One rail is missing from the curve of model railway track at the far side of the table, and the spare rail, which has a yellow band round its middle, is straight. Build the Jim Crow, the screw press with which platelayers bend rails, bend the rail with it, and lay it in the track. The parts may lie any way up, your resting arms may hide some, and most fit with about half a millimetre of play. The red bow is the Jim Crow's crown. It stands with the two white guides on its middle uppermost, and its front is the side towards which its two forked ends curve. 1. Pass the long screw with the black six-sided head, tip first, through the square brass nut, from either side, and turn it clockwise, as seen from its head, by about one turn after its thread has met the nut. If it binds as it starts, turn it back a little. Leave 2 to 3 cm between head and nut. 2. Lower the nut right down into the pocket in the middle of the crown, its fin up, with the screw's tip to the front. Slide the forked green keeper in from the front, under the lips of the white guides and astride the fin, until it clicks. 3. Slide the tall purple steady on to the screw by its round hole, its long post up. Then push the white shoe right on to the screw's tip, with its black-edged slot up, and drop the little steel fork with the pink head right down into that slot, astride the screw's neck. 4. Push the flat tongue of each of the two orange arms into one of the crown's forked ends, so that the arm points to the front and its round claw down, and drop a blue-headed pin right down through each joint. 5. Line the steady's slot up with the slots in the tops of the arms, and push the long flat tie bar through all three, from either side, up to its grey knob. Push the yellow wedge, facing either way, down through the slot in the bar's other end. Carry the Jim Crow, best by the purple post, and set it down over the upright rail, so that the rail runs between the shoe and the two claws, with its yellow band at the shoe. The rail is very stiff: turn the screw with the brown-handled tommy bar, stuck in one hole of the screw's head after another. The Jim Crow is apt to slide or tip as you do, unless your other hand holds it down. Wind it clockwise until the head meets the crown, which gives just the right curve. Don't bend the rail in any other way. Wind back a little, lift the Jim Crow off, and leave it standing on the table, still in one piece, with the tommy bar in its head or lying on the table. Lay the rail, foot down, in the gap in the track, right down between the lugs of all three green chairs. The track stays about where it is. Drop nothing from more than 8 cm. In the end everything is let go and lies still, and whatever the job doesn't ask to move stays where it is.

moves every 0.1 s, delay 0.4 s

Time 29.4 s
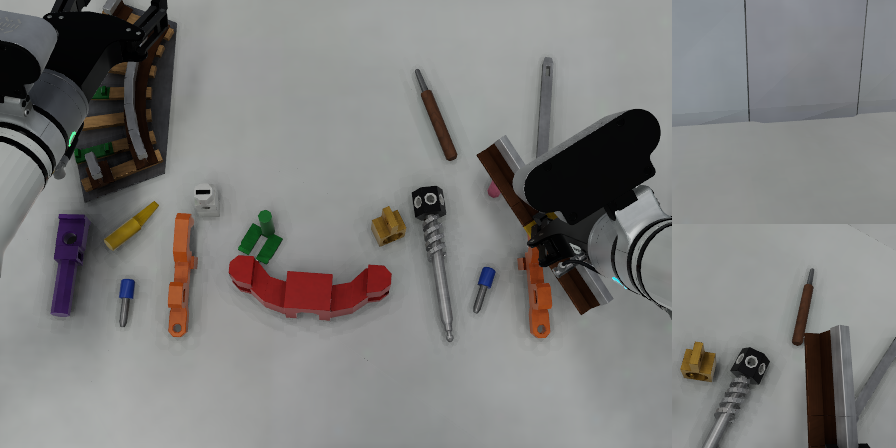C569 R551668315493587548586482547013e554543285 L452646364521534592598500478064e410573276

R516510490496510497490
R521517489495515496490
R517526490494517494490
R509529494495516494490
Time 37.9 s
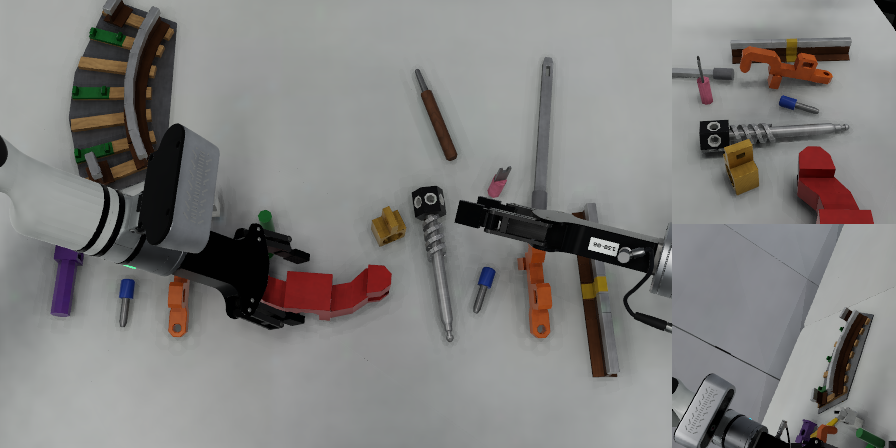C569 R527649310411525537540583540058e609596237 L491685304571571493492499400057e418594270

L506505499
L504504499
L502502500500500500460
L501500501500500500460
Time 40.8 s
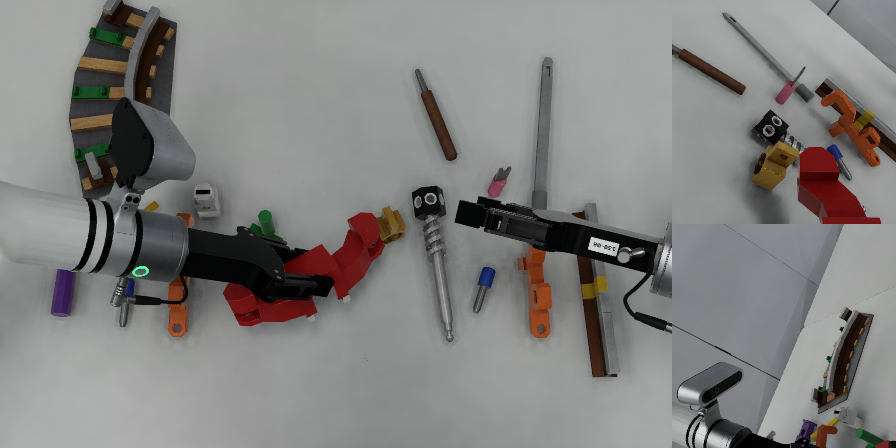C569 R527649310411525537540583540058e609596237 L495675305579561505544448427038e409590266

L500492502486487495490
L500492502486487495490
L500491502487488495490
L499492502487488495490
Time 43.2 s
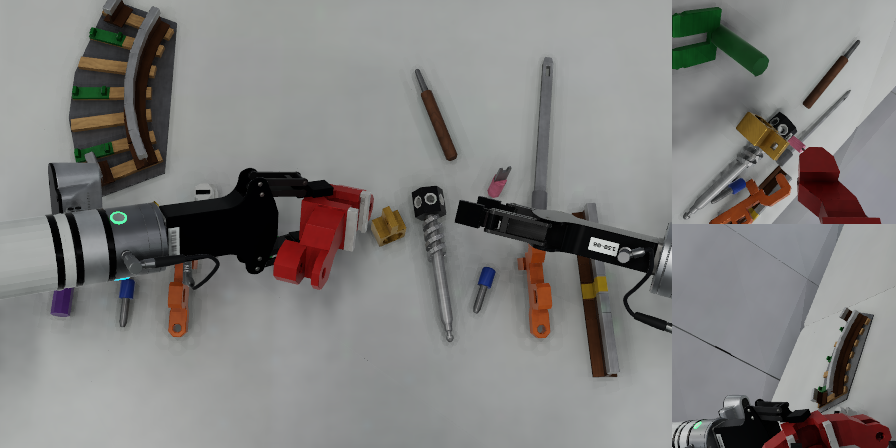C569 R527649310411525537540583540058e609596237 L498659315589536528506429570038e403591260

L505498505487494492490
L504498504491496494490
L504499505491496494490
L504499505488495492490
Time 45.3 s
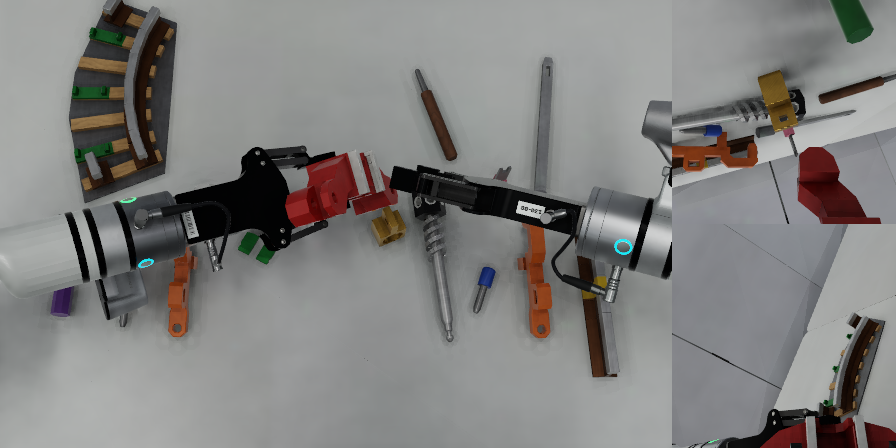C569 R514651319411525537540583540058e602600246 L500658322590526535473469591038e410596262

R494503502
R494503502
R493502502
R493503502
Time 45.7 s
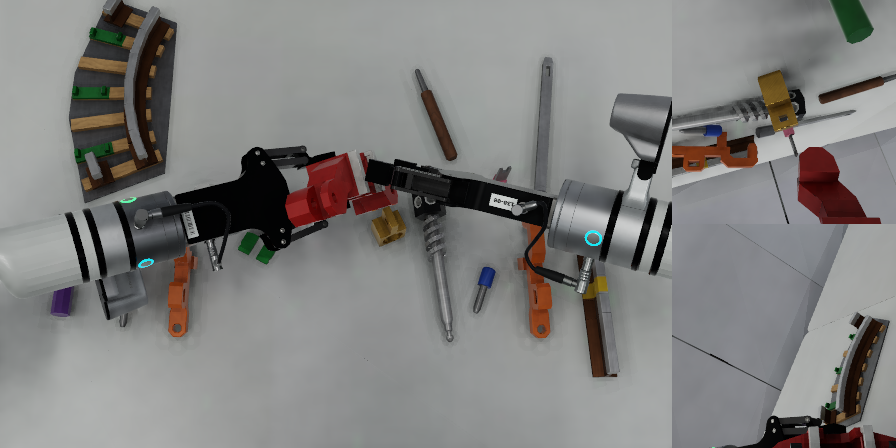C569 R509652321411525537540583540058e599602248 L500658322590526535473469591038e410596262

R495502501
R498502501501500500460
R500501500501500500460
R500500500500500500460
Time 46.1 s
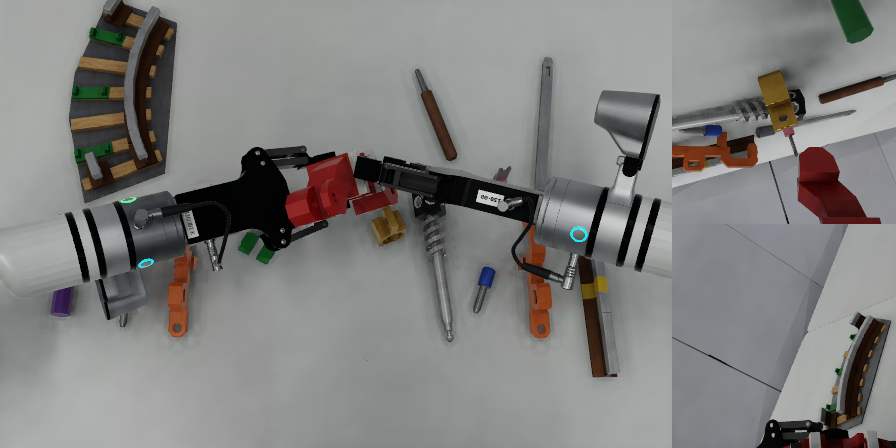C569 R507652322411525537540583540058e598603249 L500658321590526535473469591038e410596262

R500500500500500500460
R500500500500500500460
R500500500500500500460
hold
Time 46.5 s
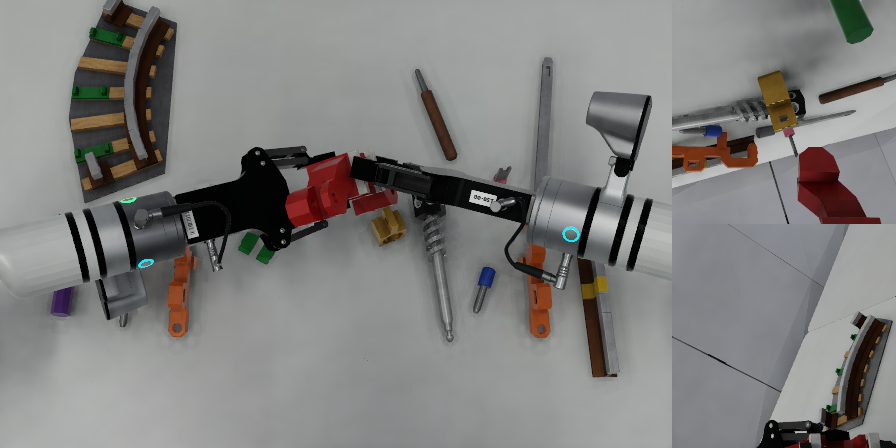C569 R506653322411525537540583540046e597603250 L500658322590526535473469591038e410596262

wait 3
L500500500500500500523
L500500500500500500523
L499500500500500500519
L499502500
hold
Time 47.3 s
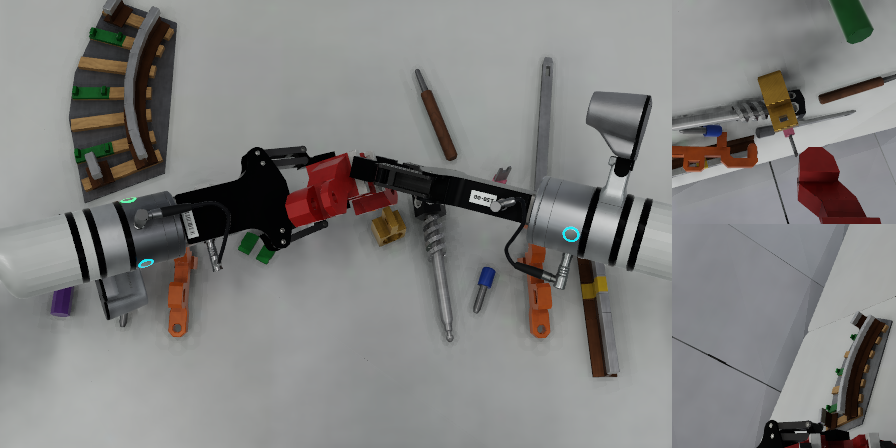C569 R506653322411525537540582540046e597603250 L500658321590526535473469591039e410596262

hold
hold
L495499498
L490498497
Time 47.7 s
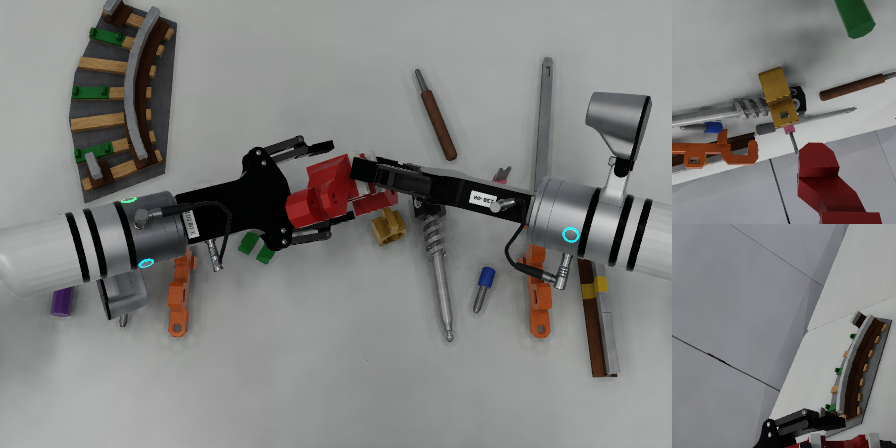C569 R506653322411525537540582540046e597603250 L501658321590525535473469591059e410596262

R507503499504500496490 L478495493
R513506498508499491490 L469493489
R515507498508499490490 L469494489
R513506507509499489490 L482497495
R511505514511499486490 L494499498
R505501522512498484490
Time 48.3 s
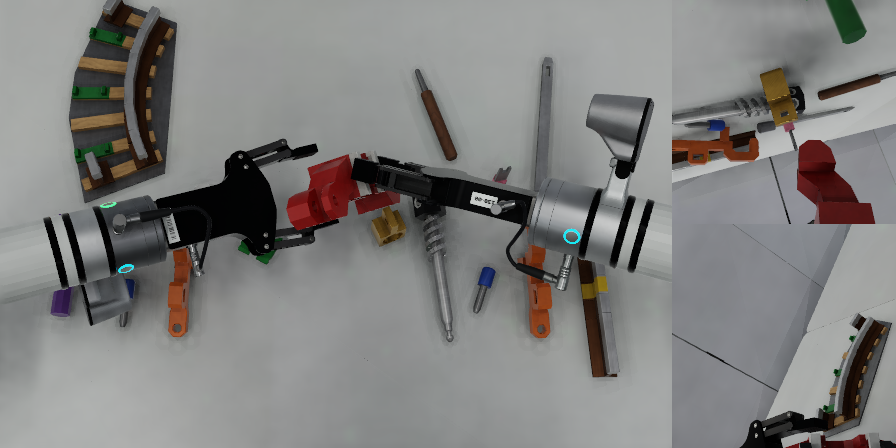C569 R507654322411526538542579544046e598603249 L495656319590525535473470591059e406595260

R500498524512497484490
R496497527511496484490
R494498527510495483490
R489504521510494483490
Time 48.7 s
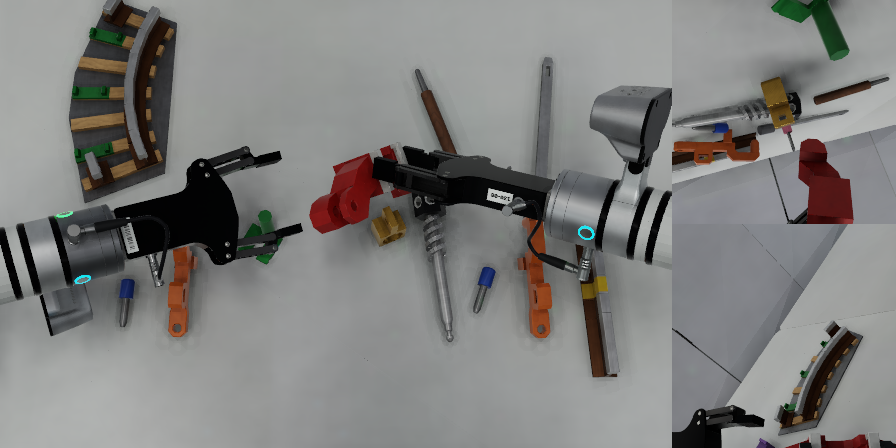C569 R512656326416536541554564554046e601599250 L489655317590525535473469591059e402592257

R485511515509494483490
R483517503507493482490
R482517497507492482490
R484516494506491483490
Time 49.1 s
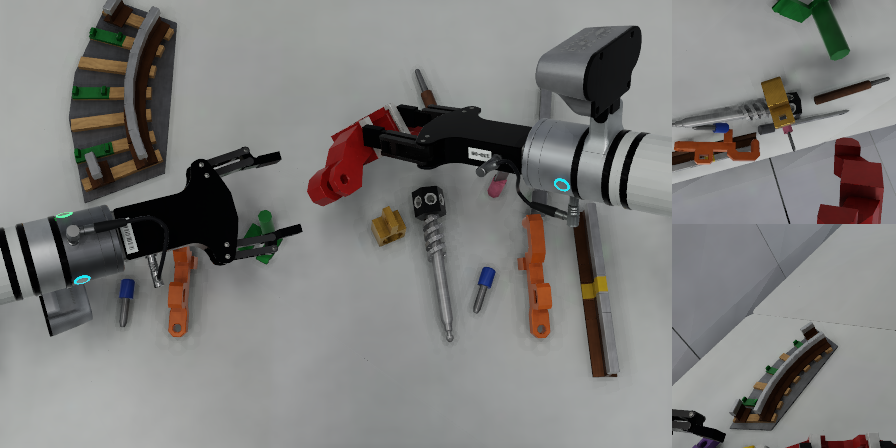C569 R510657336424549543563542565046e599591261 L489655317590525535473469591059e402592257

R485516494505491483490
R484515493503490484490
R481514492502488485490
R482515492500487485490
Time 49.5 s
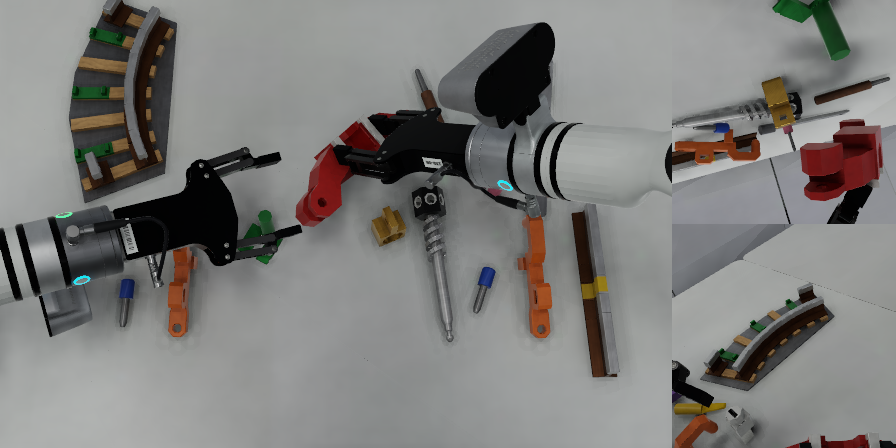C569 R504666335434564540564520574046e591581273 L489655317590525535473469591059e402592257

R484515492498488487490
R487509495499492492490
R492510496499495495490
R496512497499495495490
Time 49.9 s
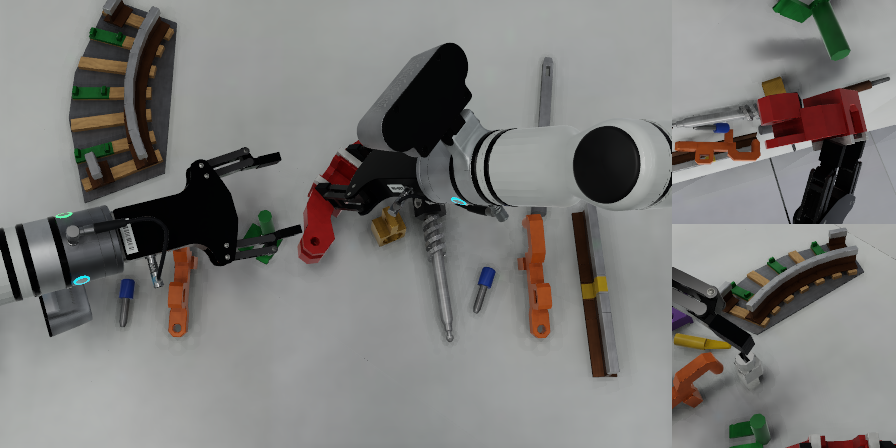C569 R499675330446578532556505583046e575570284 L489655317590525535473469591059e402592257

R497511497499495495490
R497509497499496496490
R498505499500498498490
R499504501
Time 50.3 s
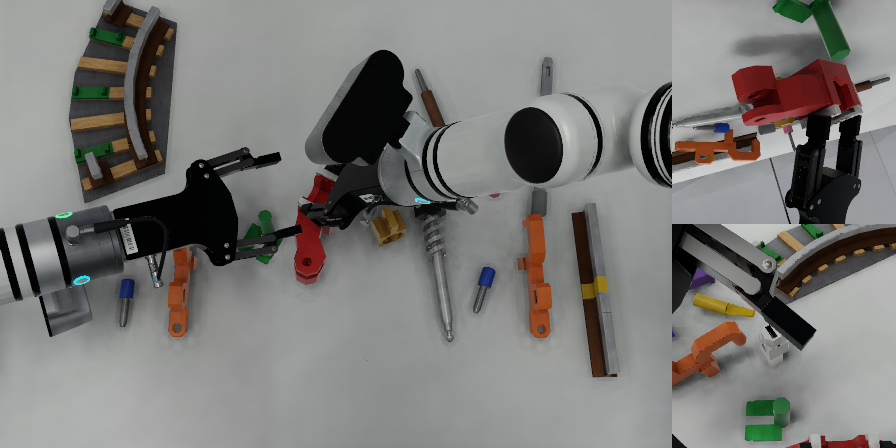C569 R495680328452584525547501588046e563569286 L489655317590525535473469591059e402592257

R500505503
R501507502
R501507501
R501507501
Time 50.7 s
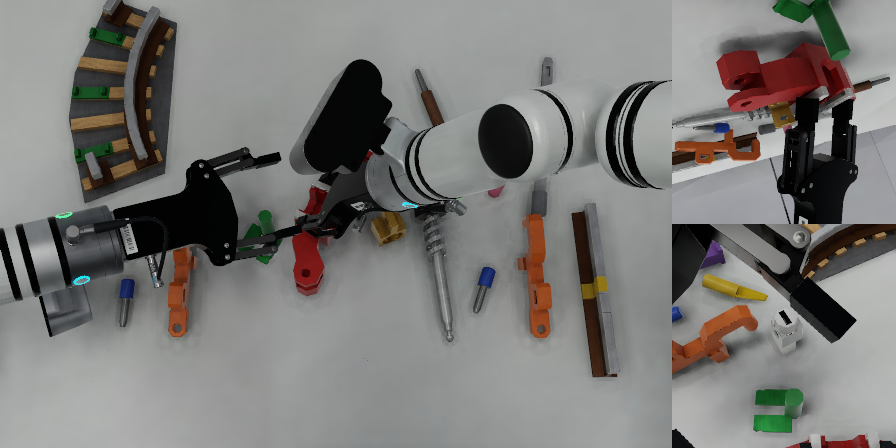C569 R494683326455587521544501590046e559571286 L489655317590525535473469591059e402592257

R501504502
R502502500
R502502500
R502502500
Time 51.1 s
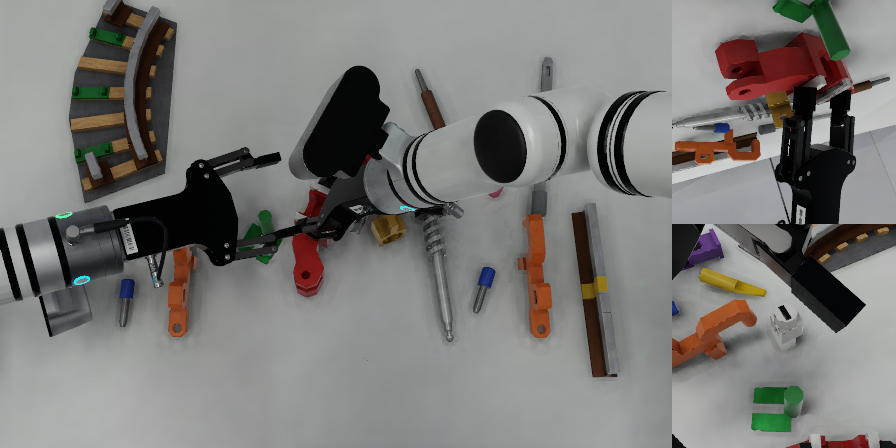C569 R494685327455586522544500590046e559573285 L489655317590525535473469591059e402592257

R502501500
R503501499
R502501500
R502501500
R502501500
R502501500
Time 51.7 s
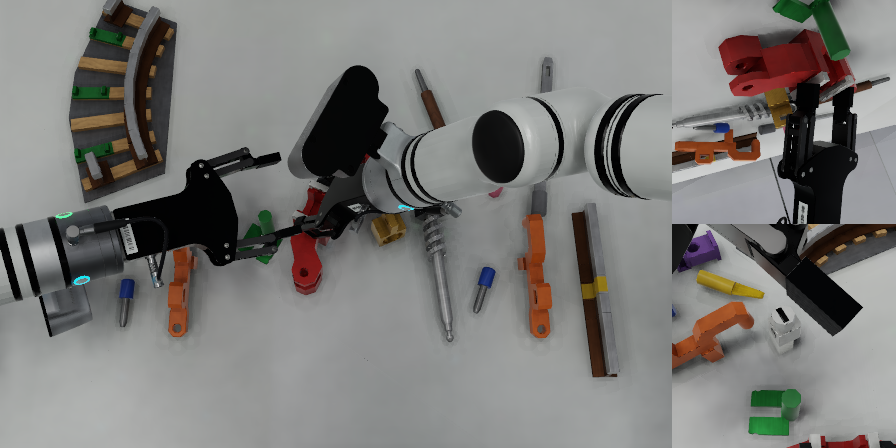C569 R494686327454586522544500590046e559574285 L489655317590525535473469591059e402592257

R502501500
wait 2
R501500500 L500499500508501503484
R500500500 L499498500515502506484
R500500500500500500518 L498498501517502508490
R500500500500500500518 L497498501517502509500
R500500500500500500515 L498497500516502508500
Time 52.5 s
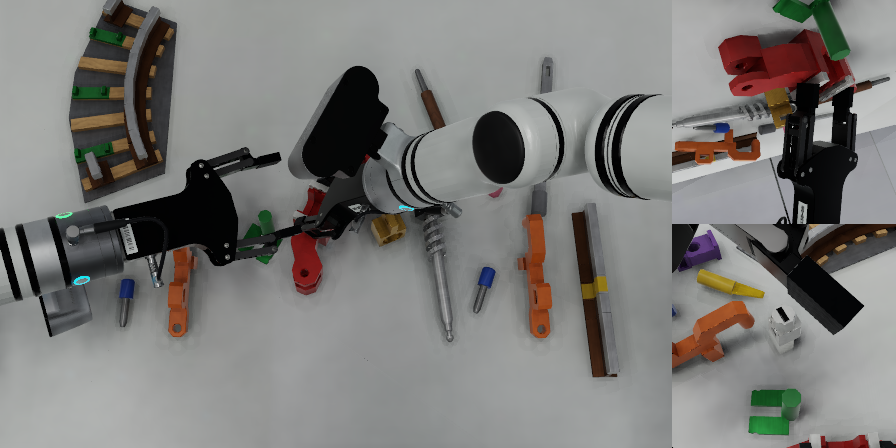C569 R494686327454586522544500590046e559574285 L489655317590525535473469591059e402592257

R499498502 L497498500516502508500
R499498502 L497498501516502509500
R499499501 L498498501516502509500
R499499501 L498498500516503509500
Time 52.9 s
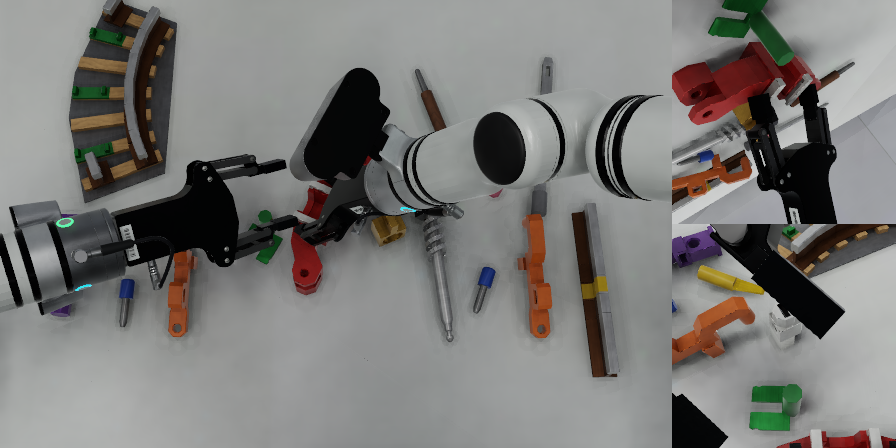C569 R494686327455587522544500590060e559574285 L489653317589526538483442580044e399592253

L498498500516503509500
L497498501516502510500
L498498501516503510500
L497498500516503510500
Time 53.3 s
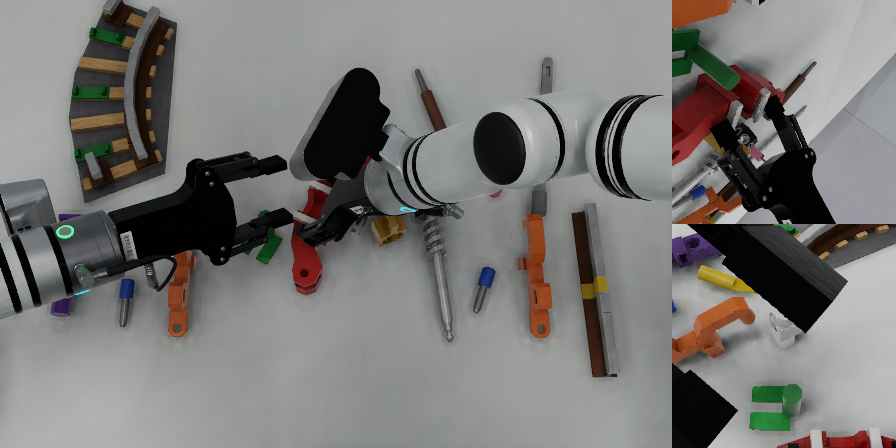C569 R494686327455586522544500590062e559574285 L489652317587528541493425565044e397592250

L498497501516503510500
R502495499 L498498500515503510500
R504491498 L498498501515504510500
R507487499 L498498500515504511500
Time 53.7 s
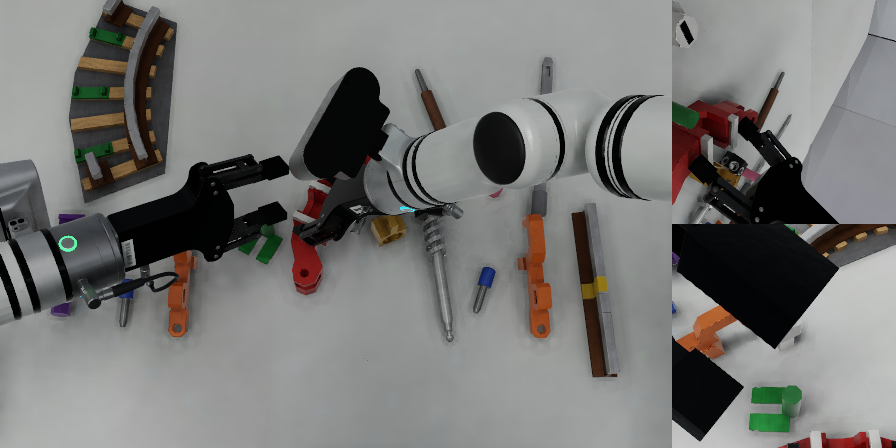C569 R494686327455586522544500590062e559574285 L488651317585530544508411545044e395592246

R509484499 L498497501515504511500
R509483498 L498497501515504511500
R509483499 L497498501515504511500
R515489494501508503476 L498497500514505511500
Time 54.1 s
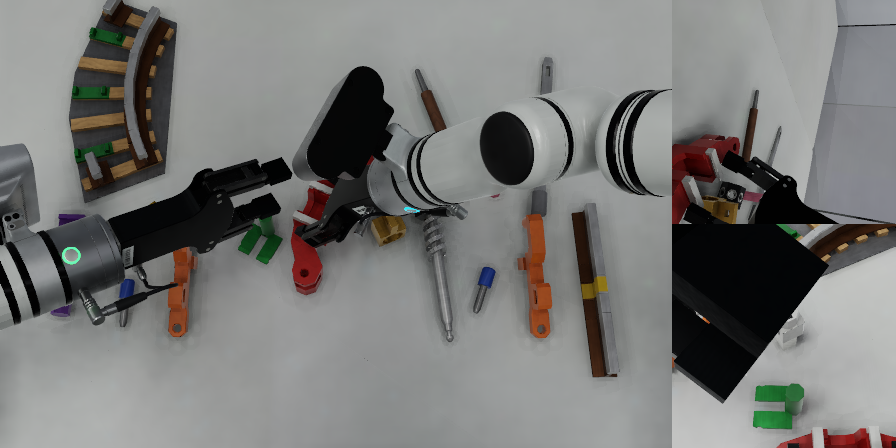C569 R495684326454586522543501590062e560572285 L488650317583532546524405522044e394592243

R522496489501516506476 L497497501514505511500
R524499485500518506485 L497497502515505512500
R522497488500519506500 L498498501515505512500
R522498487500519504500 L498497501514505512500
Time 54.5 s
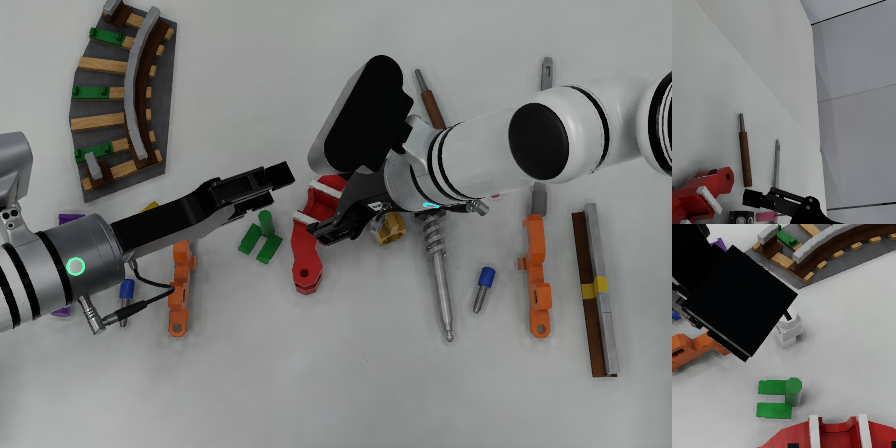C569 R498678324454586523545501589058e563564286 L487649317580535548542410495044e393592240

R522499487500519503500 L498497501514506512500
R520499486500519502500 L498497501514506512500
R520500485499520501500 L498496501514506512500
R520501485499520499500 L499496501514507512500
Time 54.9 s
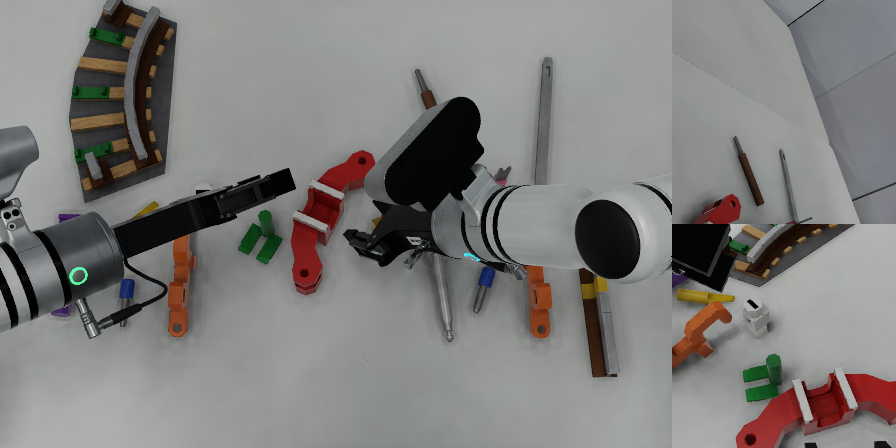C569 R508677318455582535567505574039e566560286 L487648317578538550556422473044e391590240

R519501486500519498500 L499497501513507512500
R518501485500519497500 L499497501513507513500
R517501485500519497500 L498496502514508513500
R516501485500518496500 L498495502514508513500
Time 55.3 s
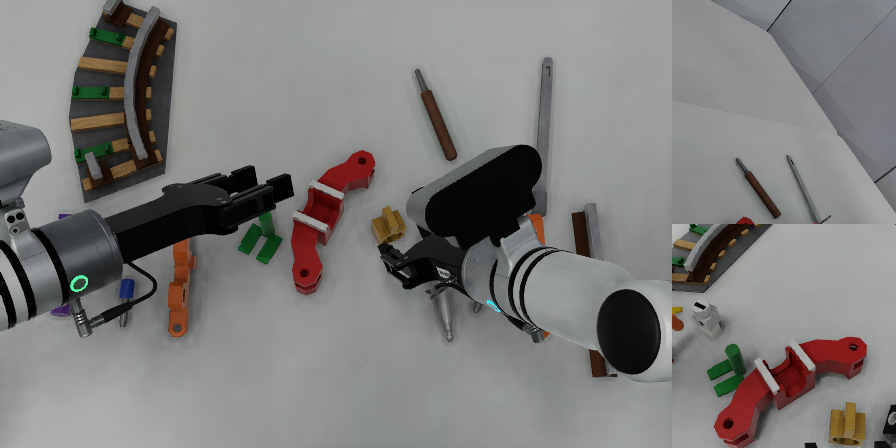C569 R517677313465581547585507552039e564561287 L486646317575541551565440453044e390588240

R516502485501517495500 L498497501512507512500
R509501490501510497500 L499496502507505507500
R502502494 L499496503508505508500
L499497501511508511500
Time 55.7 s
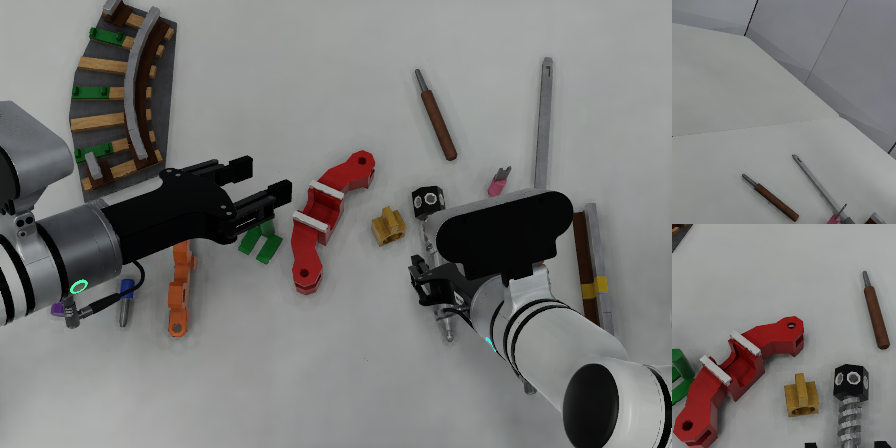C569 R524676309480582554596504529039e559565287 L486646317573545551568461438044e389584243

L500495501513509512500
L498495503513509513500
L499495502512510513500
L499494504513510513500
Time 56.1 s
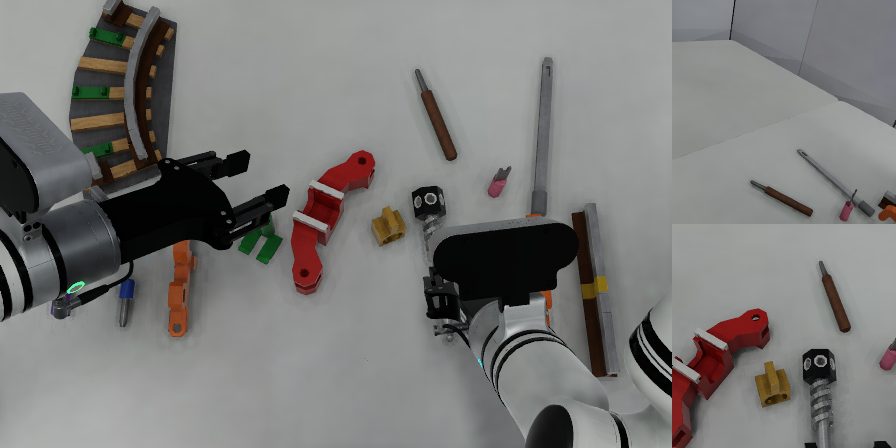C569 R528677305492581557599500513039e554569286 L485645316571549551565482426044e388578247

L500494503513510512500
L500493503512510512500
L499494503511510513500
L500493504512511513500
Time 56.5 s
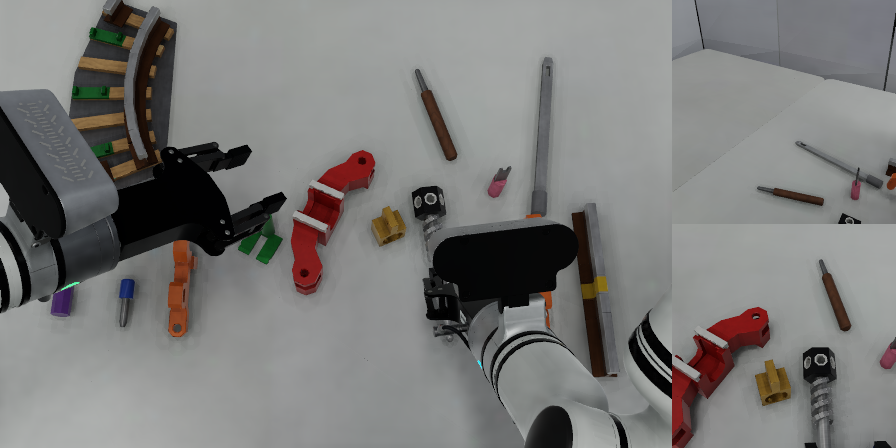C569 R528677305492582557599500513039e554569286 L485644316568553550555507417044e389570253

L500492504512511512500
L500493503511511512500
L501493503511512512500
L501493503511512512500
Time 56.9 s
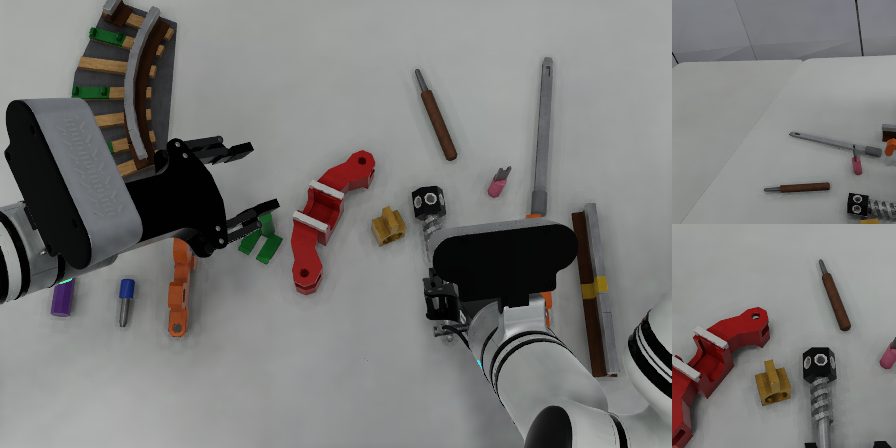C569 R528677305492582557599500513039e554569286 L484643316565558549538530413044e391561260

L501494503510512512500
L501493503510513511500
L501492503510513511500
L500495502510513512500
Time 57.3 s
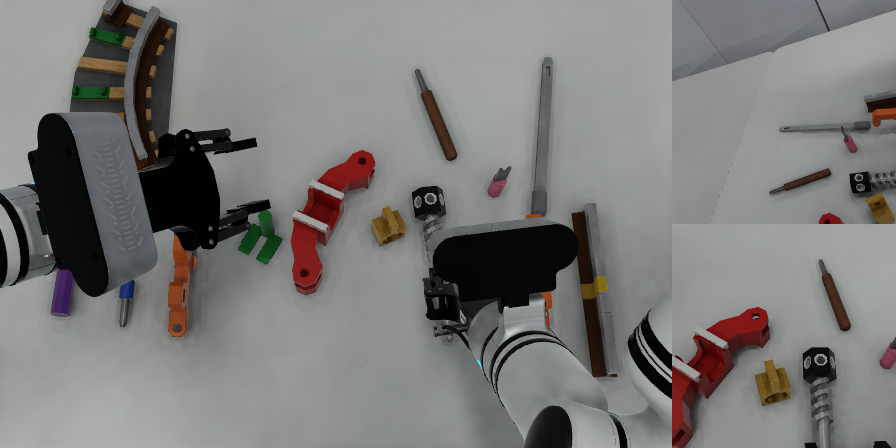C569 R528677305492582557599500513039e554569286 L483642316563562547519547414044e395553265

L502493502510513511500
L502493502509513511500
L501494502509514511500
L502493503509514511500
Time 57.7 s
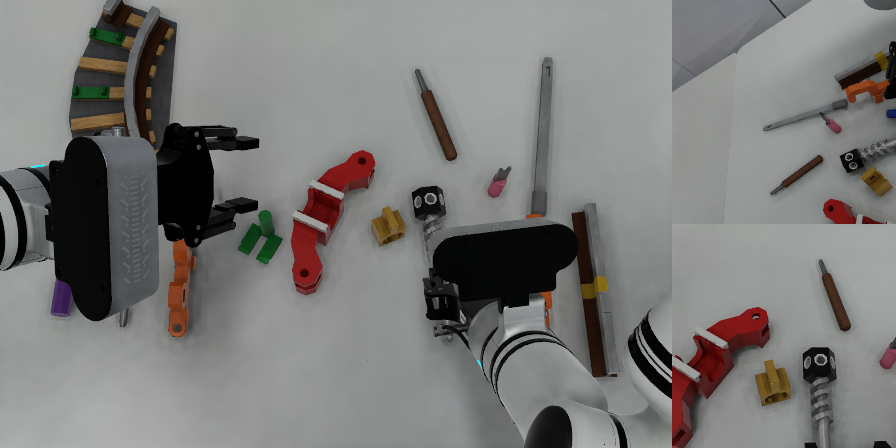C569 R528677305492582557599500513039e554569286 L482641316559567544490560421044e401543269

L501496503505508506500
L503496503502502501500
hold
hold
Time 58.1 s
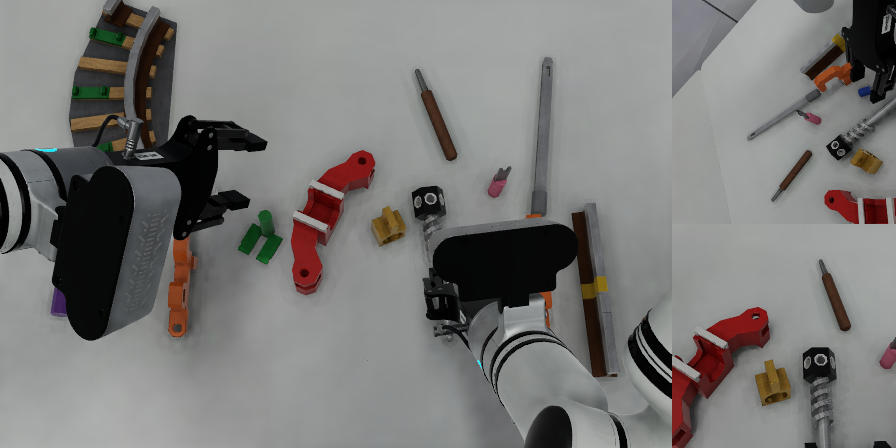C569 R528677305492582557599500513039e554569286 L482639316556572541465566433044e406536271

L502499500
hold
hold
hold
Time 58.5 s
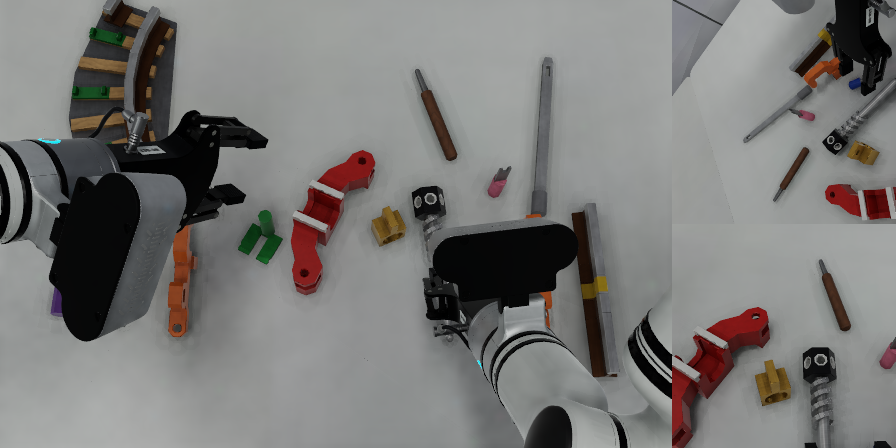C569 R528677305492582557599500513039e554569286 L482639316555572541460566437044e408534272

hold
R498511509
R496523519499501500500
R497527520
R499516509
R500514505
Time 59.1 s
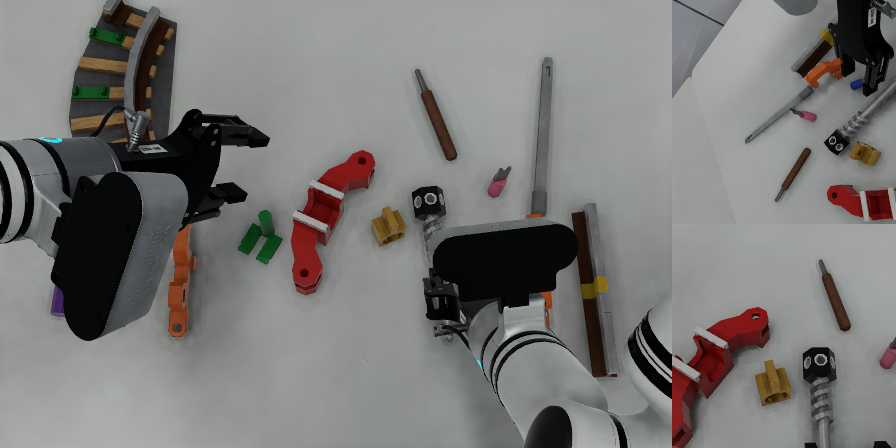C569 R528677306492581557599500513039e554569286 L483638316555572541460567437044e409534272

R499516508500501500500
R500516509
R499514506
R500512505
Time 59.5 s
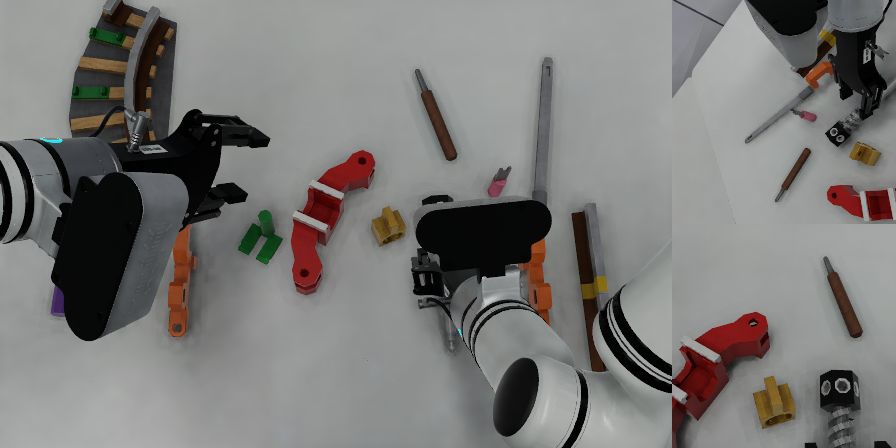C569 R526685313493582557599500512039e553573285 L483638316555572541460567437044e409534272

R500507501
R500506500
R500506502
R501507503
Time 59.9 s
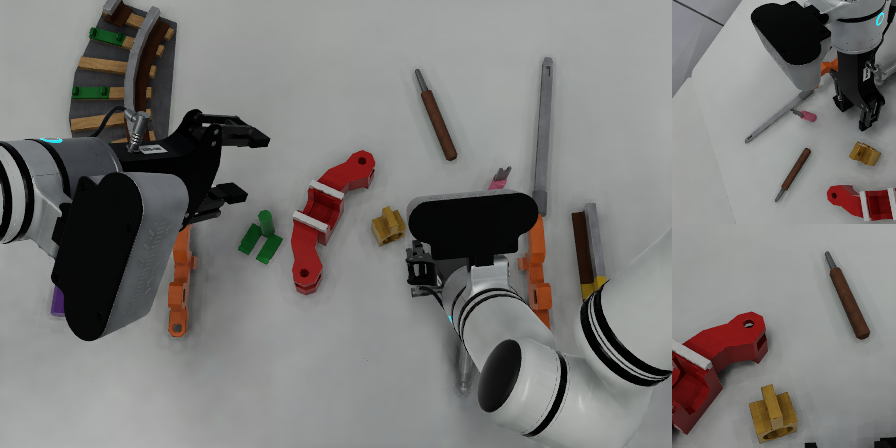C569 R526690317493581558599500511039e553576284 L483638316555572541460567437044e409534272

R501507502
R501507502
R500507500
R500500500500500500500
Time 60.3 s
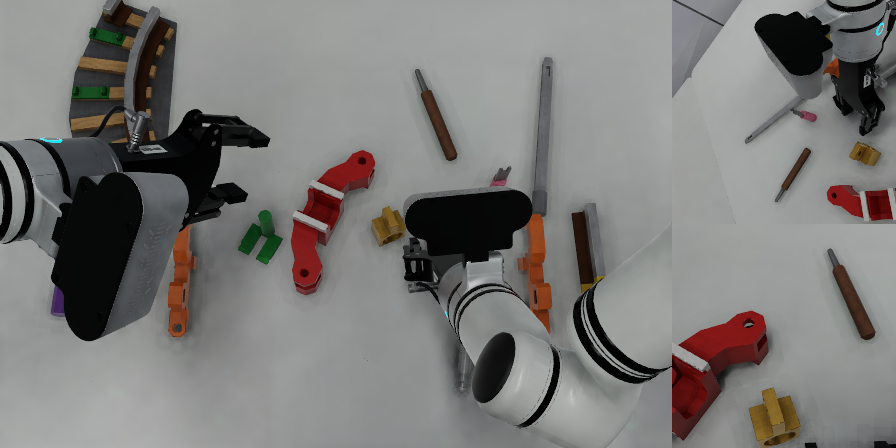C569 R526692318493581558599501511039e553578283 L483638316555572541460567437044e409534272

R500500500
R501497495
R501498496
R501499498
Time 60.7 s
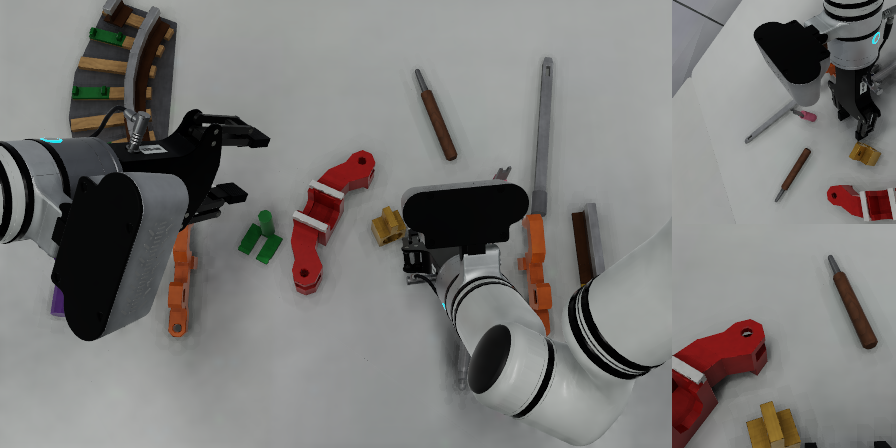C569 R525693321493581559599500511039e552579283 L483638316555572541460567437044e409534272

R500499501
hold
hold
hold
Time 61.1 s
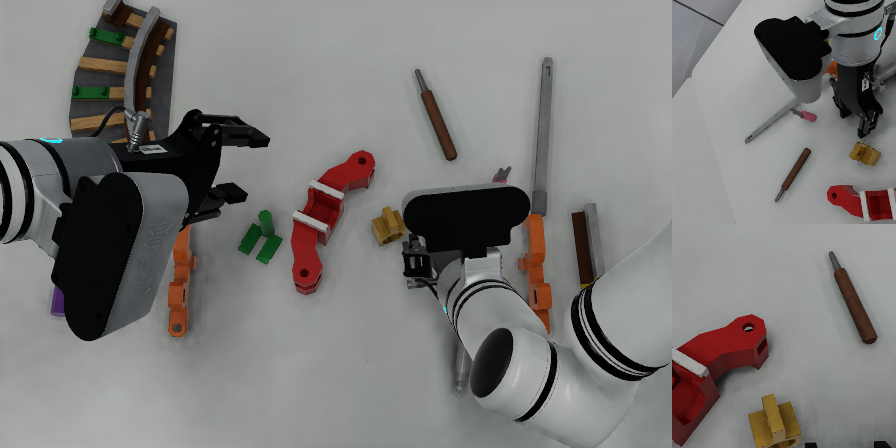C569 R525693319493581558599500511039e553578283 L483638316555572541460567437044e409534272

hold
R501488499500500500461
R501476499500500500461
R505472493496503500475
R509474486491505500494
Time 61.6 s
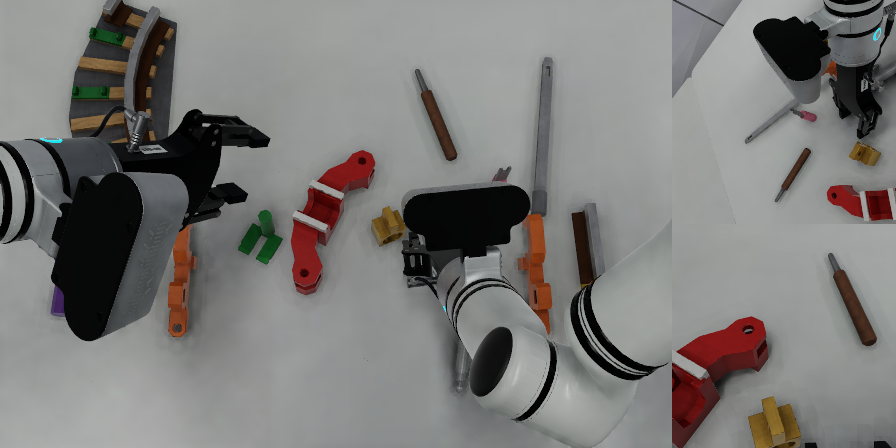C569 R525693320493581558599500511039e553577283 L483638316555572541460567437044e409534272

R511480480487506500500
R512484479486507500500
R507490488492505500500
R505491490494504500500
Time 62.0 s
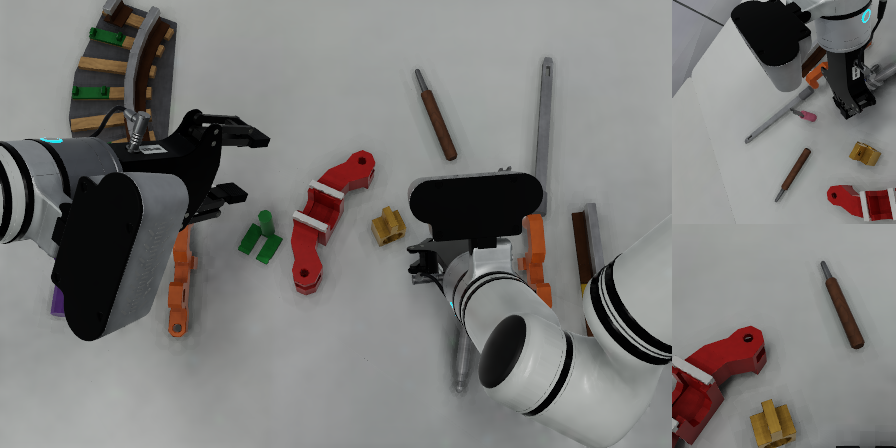C569 R527685316495584554600501508000e554569285 L483638316555572541460567437044e409534272

R506493483491504500500
R506492484491505500500
R504494493495503500500
R504496494496502500500
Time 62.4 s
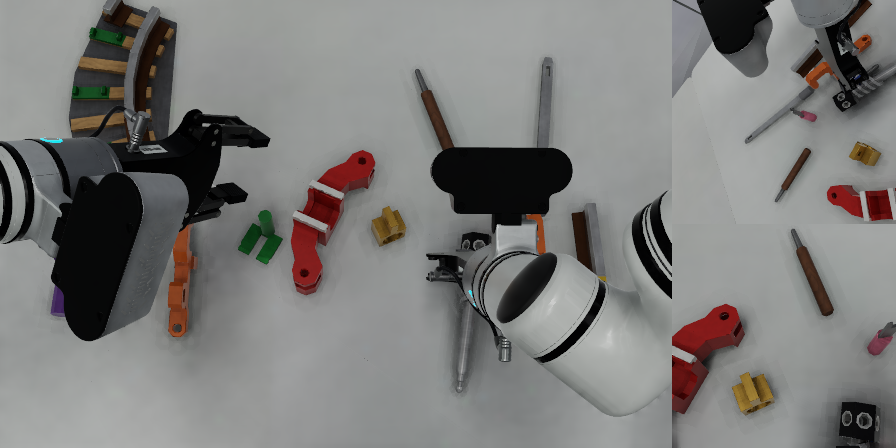C569 R530679310498591542600501501000e555558287 L483638316555572541460567437044e409534272

R505496492496502500500
R504496492496502500500
R503497493496502500500
R503497494497502500500
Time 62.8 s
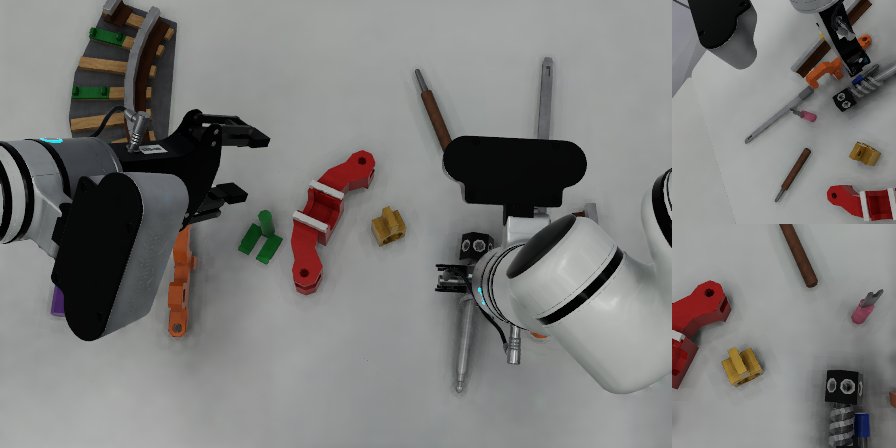C569 R532677303501595531600501495000e556551286 L483638316555572541460567437044e409534272

R503497495497502500500
R504497494496502500500
R502497495497502500500
R501498500
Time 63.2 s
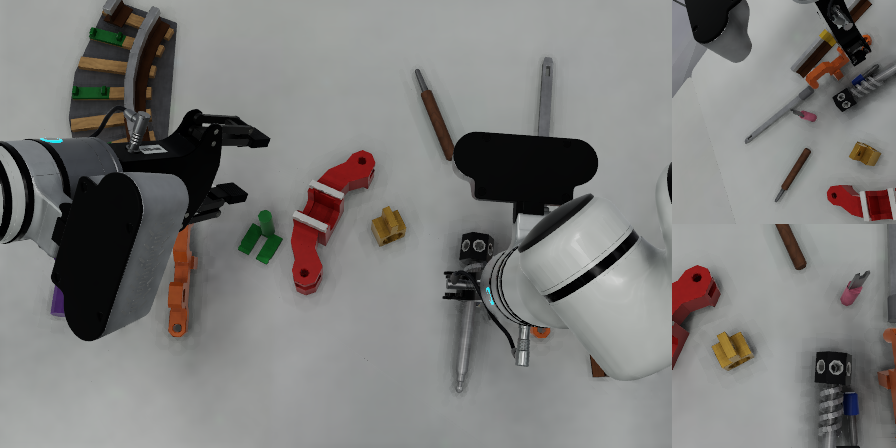C569 R534676300501597525600501492000e556547286 L483638316555572541460567437044e409534272

hold
hold
hold
hold
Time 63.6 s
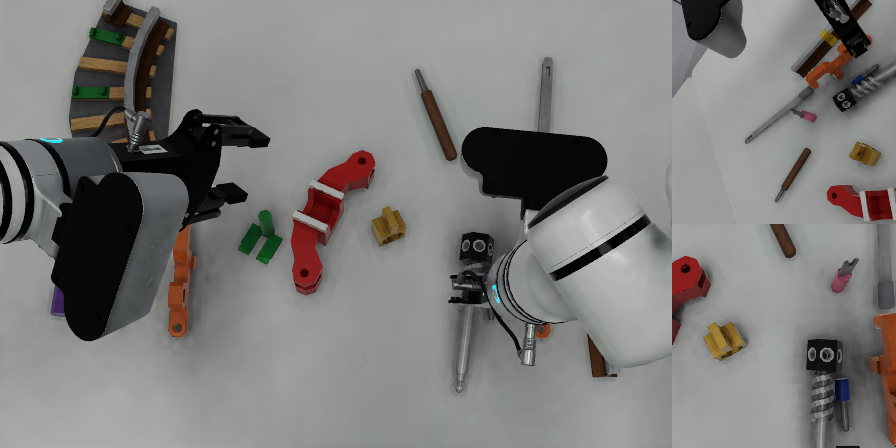C569 R535675298502598521599500490000e556545285 L483638316555572541460567437044e408534272

R500500500500499508522 L500502500495497494490
R499500500500499516522 L500504500491494489490
R503500499499500518517 L490510501489491488494
R502500499499500519500 L490512498488490488500
R503500499499500519500 L490513497487491488500
R504500498499501518500 L493513495486492488500
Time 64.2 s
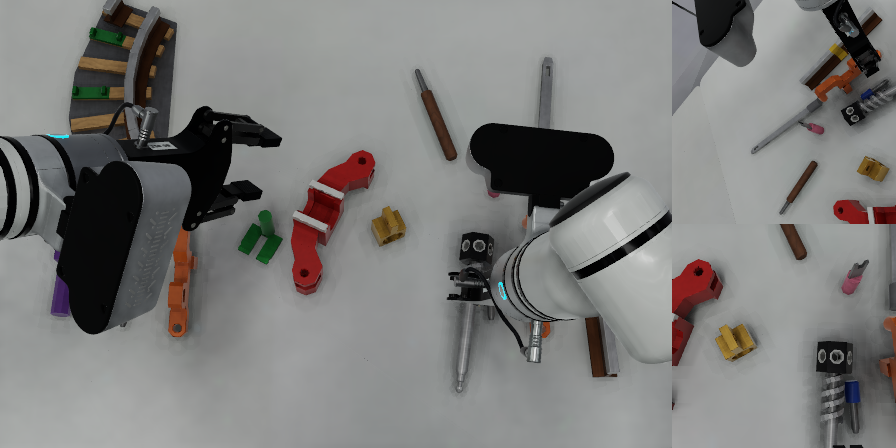C569 R533674299497598521599505491004e559545285 L485637316559570540463567435040e406536271

R504500500499501518500 L493513496485491488500
R504501498498501519500 L497511495485492487500
R504501498497500518500 L499508497486493487500
R503501497496498518500 L499509496485494487500
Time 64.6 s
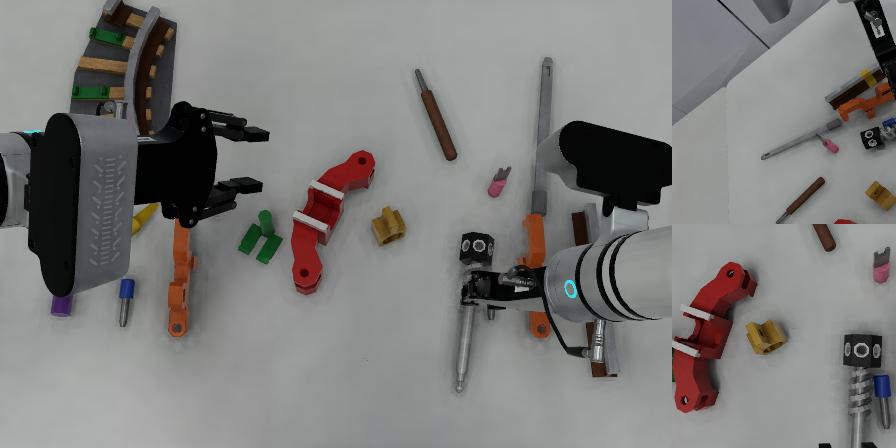C569 R532674298467592519593535493021e587552280 L484639318568564537485561422035e392556261

R500499497496496517500 L499507498485494488500
R499500494495495516500 L499507498485494488500
R498500494492495503500 L500505499486494488500
R498501494490496490500 L500505499486495488500
